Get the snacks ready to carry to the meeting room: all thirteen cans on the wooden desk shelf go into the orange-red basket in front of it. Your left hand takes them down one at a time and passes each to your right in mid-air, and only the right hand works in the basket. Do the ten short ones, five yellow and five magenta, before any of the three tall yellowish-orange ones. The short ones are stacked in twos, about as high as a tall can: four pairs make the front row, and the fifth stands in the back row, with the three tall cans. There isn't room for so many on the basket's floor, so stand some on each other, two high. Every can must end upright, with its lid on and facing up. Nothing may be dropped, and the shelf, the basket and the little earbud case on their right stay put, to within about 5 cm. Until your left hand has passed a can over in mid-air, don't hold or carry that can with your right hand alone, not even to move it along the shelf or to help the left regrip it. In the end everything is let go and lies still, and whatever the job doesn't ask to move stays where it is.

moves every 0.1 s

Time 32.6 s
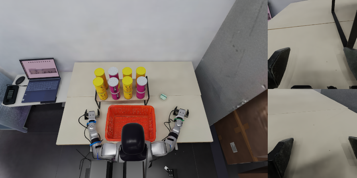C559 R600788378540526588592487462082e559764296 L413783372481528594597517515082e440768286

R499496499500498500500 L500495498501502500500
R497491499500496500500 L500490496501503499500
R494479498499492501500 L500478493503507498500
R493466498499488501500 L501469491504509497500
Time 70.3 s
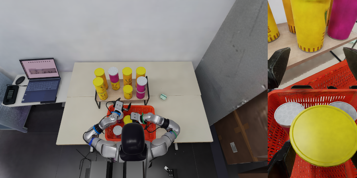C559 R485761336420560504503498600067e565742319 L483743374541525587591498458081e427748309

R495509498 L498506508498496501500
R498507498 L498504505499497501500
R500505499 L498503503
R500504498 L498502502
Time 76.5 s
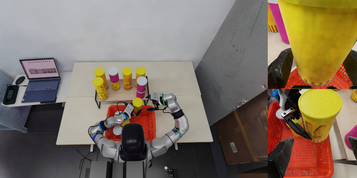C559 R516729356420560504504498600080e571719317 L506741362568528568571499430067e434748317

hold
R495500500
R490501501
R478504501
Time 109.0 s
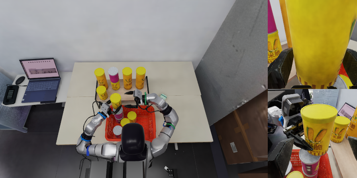C559 R481709355403524506505498600080e558721329 L471721360566507575575497434067e419744292

R491501501
R479502501
R470505502499500500500
R467506503
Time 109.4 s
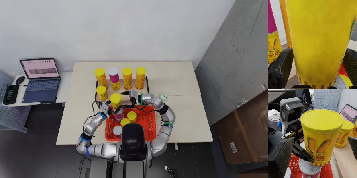C559 R473709354403524504504499600080e553721332 L471721360566507575575497434067e419744292

R471506505
R480504505
R486504503
R493503502500501500474
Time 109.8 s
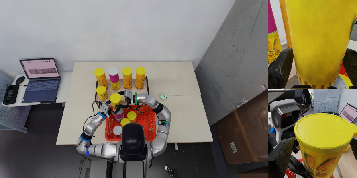C559 R467710355403524505505500600075e548721334 L471721360566507575575497434067e419744292

R496502501500500500474
R499501501501500500484
R499501500501500500488
R499501500501500500488
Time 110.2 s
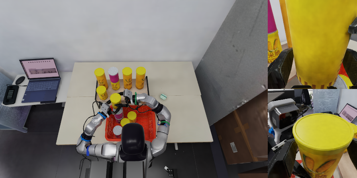C559 R466711356403524505506500600066e547721334 L471721360566507575575497434067e419744292

R499500500501500500488
L500500500500500500516
L499500499499500500516
L496500496499500500512
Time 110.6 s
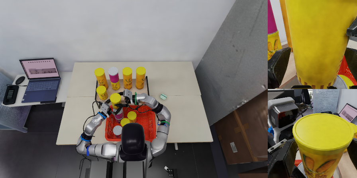C559 R466711356403524506506499600066e547721334 L470721360566506575575497434080e419744291

L493501492
L485501483
L479500476
R505500494 L470500476501496501500
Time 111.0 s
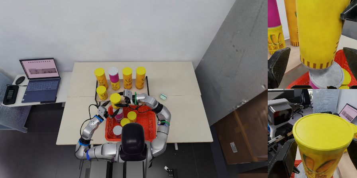C559 R466711356403524506506499600066e548722334 L464723355565508576576495435081e419745284

R511501488 L466500479501492502500
R510500488 L476500487501493502500
R515500481499498500490 L480502495501492502500
R521502475 L480506500500491502500
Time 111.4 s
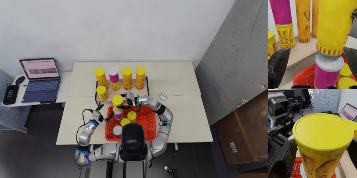C559 R471712352403524506506499600066e552723332 L456723350558507581582496442081e420747276

R527505467500498500490 L478510506498489502500
R524506462500497500490 L481510511498490502500
R523506461500496500490 L482510515498490502500
R515504472500497500490 L487509511498493501500
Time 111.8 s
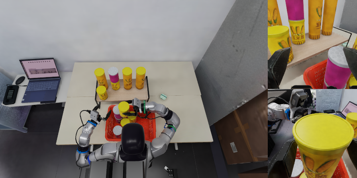C559 R480714341403524504504499600066e562726326 L450726353548509587587498452081e421748275

R511508472 L487509515498492500500
R508514470500497500490 L485509521498491500500
R510517467e514517484 L483510524497490501500
R499519469500497501490e505520490 L483511526497490501500
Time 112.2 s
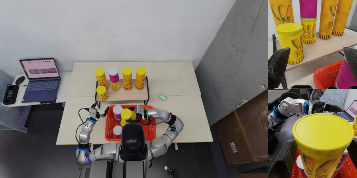C559 R483719331403524502502499600066e567731321 L445727360539510591592497461081e421748278

R492523473 L484511526497490501500
R488525477500498499490 L486510524497491501500
R486522484 L489510519497493501500
R485520491 L492508515498495501500
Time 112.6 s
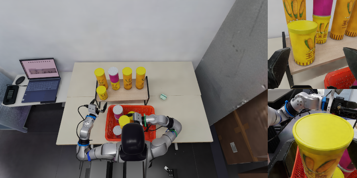C559 R479725323403524500499498600066e566737320 L440730367530512594595497470081e420748283

R486518495499499499490 L494506512499496501500
R489516497 L495504509499497501500
R491514498 L495503507499497501500
R492512498 L496502506
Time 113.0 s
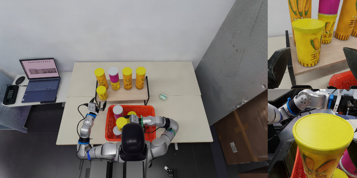C559 R475729322403524499498498600066e562740322 L439731370527513595596496473081e420748285

R493511498 L497502505
R494510498 L498501505500498502500
R494510498 L498501505
R494510498 L498500505
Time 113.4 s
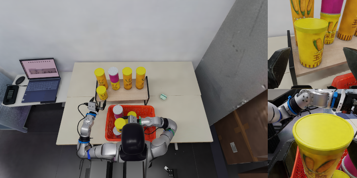C559 R473731322403524499499498600066e560742323 L438732372526513596597497475081e420748286

R496508498 L498500503
R499506499
R500504499
R500503499
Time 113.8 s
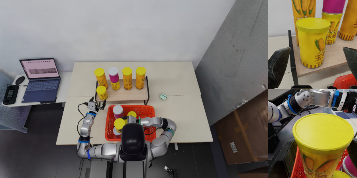C559 R472732322403524499499498600066e560743323 L437732372525514596597497475081e420748287

R500503499
R500503499
R500503499
R500502499
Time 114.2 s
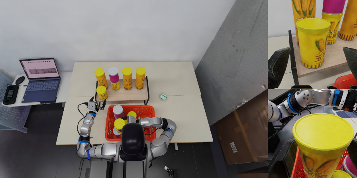C559 R472733321403524499499499600066e559743323 L437732372525514596597498476081e420748287

hold
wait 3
R498503500 L501500506500498500500
R495506500 L502500511
R490513500 L503502523499496499500
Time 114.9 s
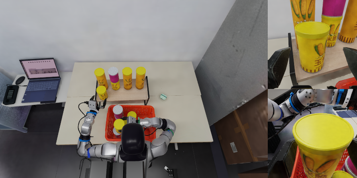C559 R471735321403524498498499600066e558745323 L438730375524512596597498476081e421748290

R486519501500500501490 L503505532498494499500
R487521502 L504506535498494499500
R489520502 L504511532497494500500
R494514500 L503510524497495500500
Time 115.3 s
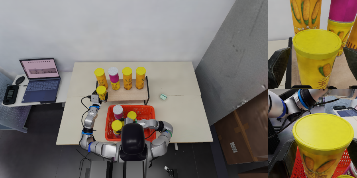C559 R467741321403523499499500600066e555750321 L440730386518513598598498483081e423747300

R496510500 L502508517498497500500
R498505500501500500514 L500505508499498500473
R499502500501499500510 L500503503499499500473
R500501499500499500507 L501500501500500499483
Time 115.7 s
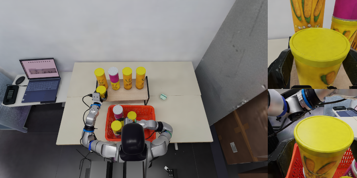C559 R466742321403523499499499600076e555751320 L440732389515514598599498485066e424747303

R500502499 L501500501500500499489
L502499501500500499489
L502499500500500499489
R504501499 L501494499
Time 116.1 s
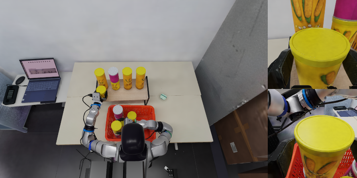C559 R466743321403523499499499600076e556751320 L440732389514514598599498486066e424747303

R508500500 L501488498
R518496500 L499477489501504500490
R525491498 L498468480501507500490
R520491498 L498473482501506500490
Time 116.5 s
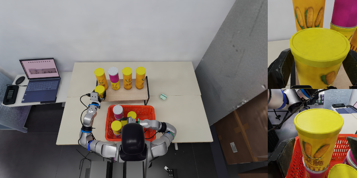C559 R473743322403525500500499600076e561749317 L438726386517515597598499483066e422743302

R518489499 L502475479501508499490
R519488502 L502475474501510498490
R517491504 L501477478501508499490
R514485513501500501500e512484497 L512478478501510499490
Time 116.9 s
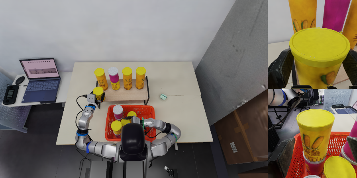C559 R479740323403524499499499600076e567746314 L439719379527515595596498473066e419739298

R513481523501501501500e508482503 L522480476501513499490
R511484523 L520485479500512499490
R507483525499502502504 L524489481500512499490
R506482529499502502500 L530492482500513499490
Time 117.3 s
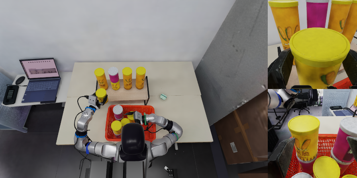C559 R481734331403523500500498600078e568741316 L447714372540515591592498460066e418737297

R507481533500503502500 L534492481500514500490
R508482534499503501500 L536493481500515500490
R508481534500503501500 L537495482500515500490
R507482534500503501500 L537498484499514499490
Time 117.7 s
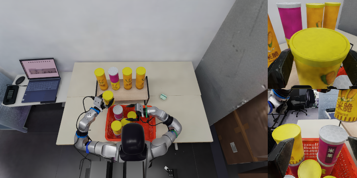C559 R483728342402522502502498600080e566737320 L459712366555514582583499445066e418736298

R506489524 L526499489498510499490e503501510
R505491519 L521500492498508499490e504502510
R504491517 L518502494498507499490
R504489517500502501500 L518503494498506500490
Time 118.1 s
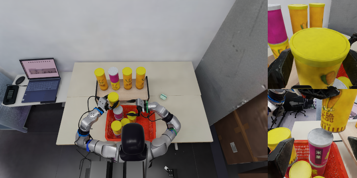C559 R484725348402521503503499600080e565735322 L467711364563515577578499437066e419736301

R504492515 L516502495499505499490
R503492512 L514501496499505499490
R502492510 L511500497499504498490
R502493508 L509499497499503498490
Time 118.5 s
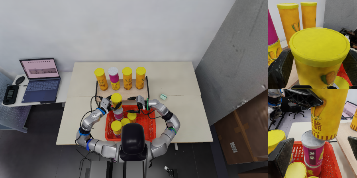C559 R485724352402521505505500600080e563734324 L472712362567516573574499432066e419735303

R502494508 L508499497499503498490
R502493507 L508499497499503499490
R502493508 L508499498499503499490e504503508
R502494505 L505499499e504504507
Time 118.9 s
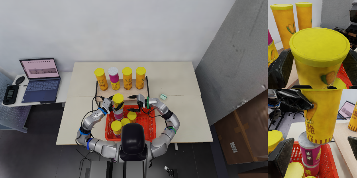C559 R486723355402521505505500600080e563733325 L475711361570515570571499430066e420735304

R501495503 L502501500
R501495501
R500495501
R500495501
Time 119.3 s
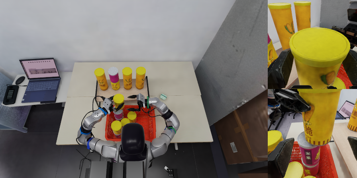C559 R486723355402521505505500600080e562732325 L476712361570516570571499429066e421736305

R500495501
R501496501
R501497500
R501498500
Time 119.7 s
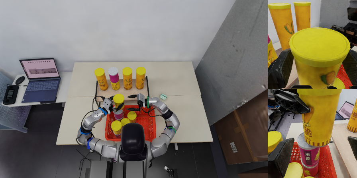C559 R486722355402521505505499600080e562732325 L476712361570516569571498429066e421736305

hold
hold
hold
R495500500
R489501501
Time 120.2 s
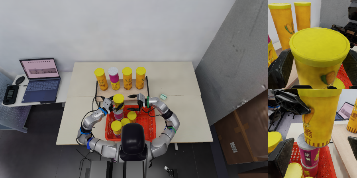C559 R485721355402520505505499600080e561732326 L476711361570516570571498429066e421736305

R478502501
R470505502
R469506503499501500500
R471507504
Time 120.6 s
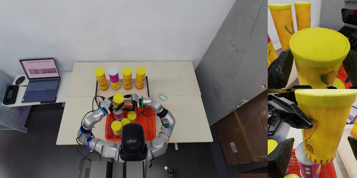C559 R475721355402520504504499600080e556733329 L476711361570516570571498429066e421736305

R479506503
R485504502
R493503502499501499474 Le503504504
R496503501499500500474 Le503504503
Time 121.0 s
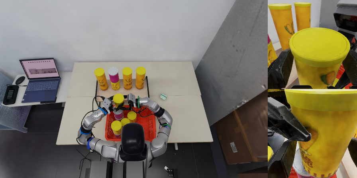C559 R471722356402520506505499600068e552733331 L476711361570515569571497429066e421736306

R498503500499500500485
R498502499500500500488
R499502499500500500488
R499502499500500500488
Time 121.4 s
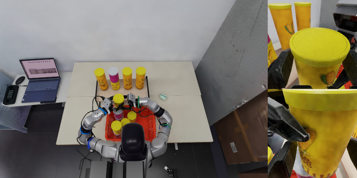C559 R471722356402520506506499600067e552733331 L476711361570515569571497429066e421737306

R499502499 L500500499500500500517
R499502499 L500500499501500500517
L496500495501500500513
L491501492
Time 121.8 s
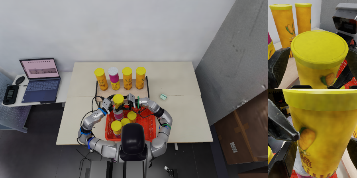C559 R470723356402520506506499600067e552734331 L474711360570515570571497430081e421737305

L481502484
L473501477500499500500
L479499481
R506499497 L478497486502494500500
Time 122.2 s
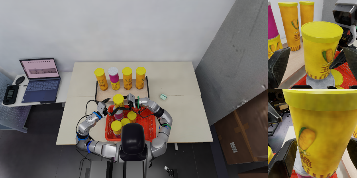C559 R470723356402520506506499600067e552734331 L467712355568515571572497431081e419739299

R511498494 L473501490502490500500
R518498490 L473505495501487499500
R520497487 L477503500501487499500
R526499482500499500490 L485503505501489499500
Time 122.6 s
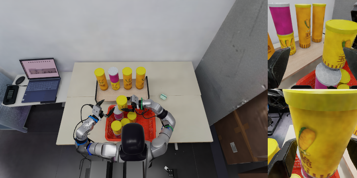C559 R476724354402521507507499600067e557734328 L459712353558512580581498441081e419743294

R529500478 L489505508500490499500
R530503474 L493506519500488499500
R527504472500497500490 L495507529500485499500
R520505475501497501490 L500508538500485499500
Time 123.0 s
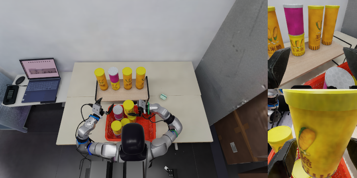C559 R488726346403522506507500600067e567736319 L455712359545509589589497455081e420744296

R513506480 L503509542500485499500
R509508483 L505510544500485499500e507498523
R505511486 L506512544499486499500e510499526
R501515487 L507512544499487499500
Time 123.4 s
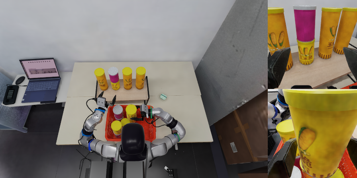C559 R491729340402521505505500600067e571738313 L457713372532506595595497468081e422743303

R499516489501499500490 L507511541499488500500
R499512492 L504510530499490501500
R495513494 L504509525499492502500
R492515495 L504506522500493501500
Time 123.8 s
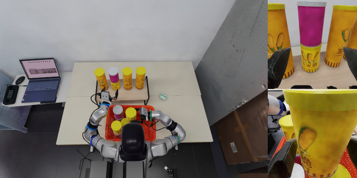C559 R490734337402520504504499600067e572741310 L460715384520507598598496480081e428744313

R491516496 L505504520501494501500
R493515497 L503503517501495501500
R494513496 L502501513501496501500
R495511497 L502500511501497500500
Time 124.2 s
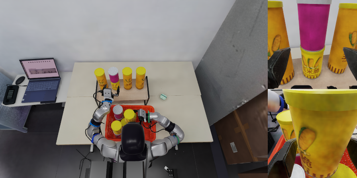C559 R487738336402520504504498600067e570744310 L461717390514506599599497486081e431744317

R496509497 L503500509
R496509497 L503499508501497500500
R496509497 L503499508
R496509497 L504499508501497501500
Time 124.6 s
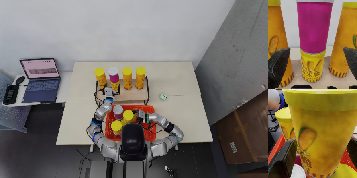C559 R486740335402520504504498600067e570746310 L461717392512507599599496488081e433744319

R497507497 L502498505
R499505498 L502498502
R500503498 L501498500
R500503498 L502497500
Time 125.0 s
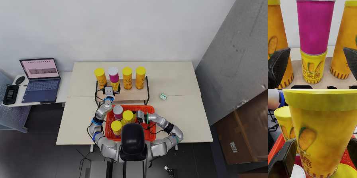C559 R485741335402520505504498600067e569746310 L461717394510507599599497490081e434744320

R500503498 L502497500
R500503498 L502497499
R500502498 L501497499
L501498499
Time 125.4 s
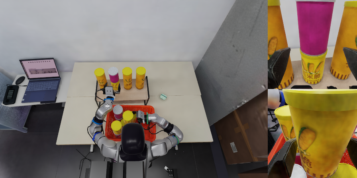C559 R485742335402520504504499600067e569746309 L462717394510506599599497490081e434743320

L501498500
hold
hold
hold
